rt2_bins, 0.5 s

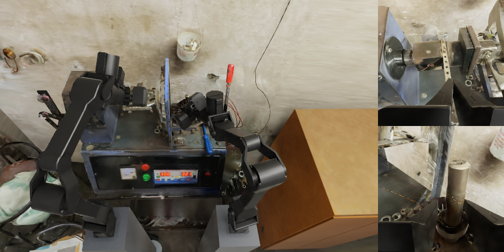R 429 -65 157, 77 51 -38, 60 -79 15, 30. L 366 163 271, 62 -7 -78, -10 -99 0, 0. Camera -175 -29 871, 57 -4 -82, -3 -100 3

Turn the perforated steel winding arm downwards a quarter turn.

0 120 123 133 128 127 128 103 128 128 128 128 128 128 255
